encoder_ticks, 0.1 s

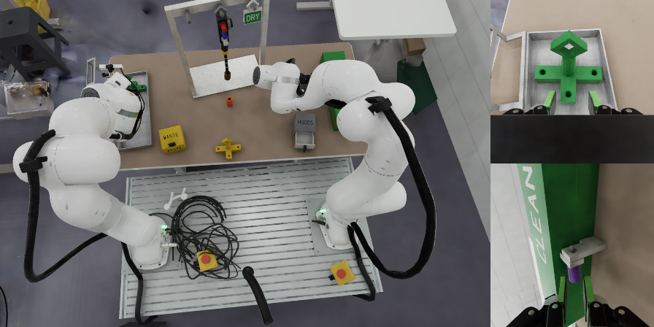R joints 0 20 28 -118 -65 96 -123, 553 -382 63, 16 -85 -50, 2 51 -86, 22. L joints -29 1 26 -141 -64 179 60, 588 456 68, 61 -4 -80, -1 -100 3, 43. Camera -182 3 1127, 34 -2 -94, -9 -100 -1
2049,2275,2365,710,1308,3141,645,22,1717,2063,2341,445,1325,4080,2731,43

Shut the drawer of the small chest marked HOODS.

2054,2266,2373,723,1351,3112,653,22,1712,2035,2330,452,1142,4065,2898,44
